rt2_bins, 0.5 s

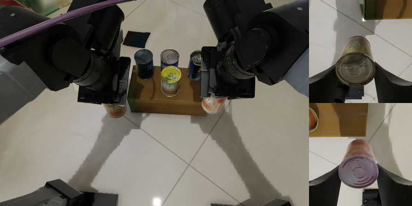R 272 -111 195, 41 -2 -91, 1 -100 2, 53. L 242 140 190, 37 0 -93, -2 -100 -1, 52. Camera 50 4 577, 44 7 -90, 8 -100 -4

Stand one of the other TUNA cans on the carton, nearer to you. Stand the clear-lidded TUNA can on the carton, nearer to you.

0 159 143 99 128 128 128 136 176 93 105 128 129 129 138
